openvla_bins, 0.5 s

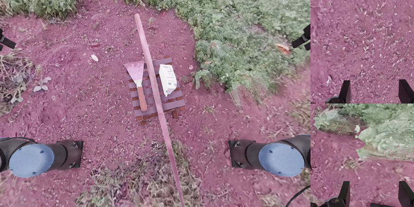R 476 -189 414, -23 31 92, 97 4 23, 53. L -486 -186 413, 24 27 93, 97 -3 -24, 54. Camera 750, 0 -27 -96

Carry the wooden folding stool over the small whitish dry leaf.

113 132 135 98 108 135 154 142 131 136 100 152 123 155
